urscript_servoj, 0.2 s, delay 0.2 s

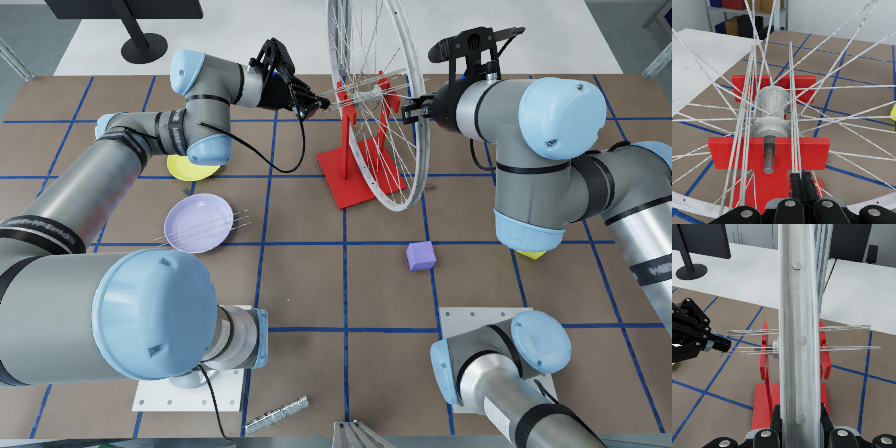R joints 106 -126 118 -135 -87 -3, 358 -116 491, 72 26 -64, 35 -94 0, 24. L joints -87 -82 -119 -41 37 57, 494 56 359, 30 -78 -54, -93 -36 0, 4. Camera -114 24 942, 46 0 -89, 0 -100 0
servoj([1.8586, -2.2004, 2.0618, -2.3501, -1.5174, -0.0518]) # right
rq_move(184) # right
servoj([-1.5113, -1.4374, -2.0803, -0.7171, 0.6520, 1.0000]) # left
rq_move(243) # left

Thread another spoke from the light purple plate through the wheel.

rq_move(254) # right
servoj([-1.5199, -1.4580, -2.0709, -0.6957, 0.6571, 0.9874]) # left
rq_move(255) # left
